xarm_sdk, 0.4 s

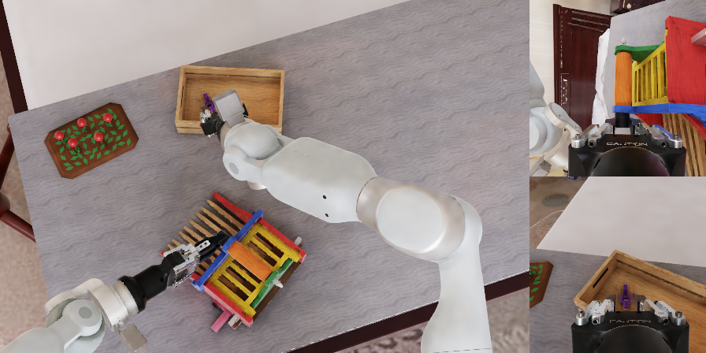R 779 -29 148, 69 15 -71, 21 -98 0, 27. L 483 18 212, 36 -91 -23, -15 19 -97, 23. Camera 164 15 1458, 32 -8 -95, -25 -97 0
right.set_servo_cartesian([779.1, -29.3, 147.8, -180.0, -44.7, 12.2])
right.set_gripper_position(229)
left.set_servo_cartesian([482.6, 18.4, 212.1, -103.4, -3.8, -157.6])
left.set_gripper_position(191)

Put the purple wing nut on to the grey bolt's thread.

right.set_servo_cartesian([810.3, -26.9, 118.7, -179.9, -42.5, 10.2])
right.set_gripper_position(198)
left.set_gripper_position(0)
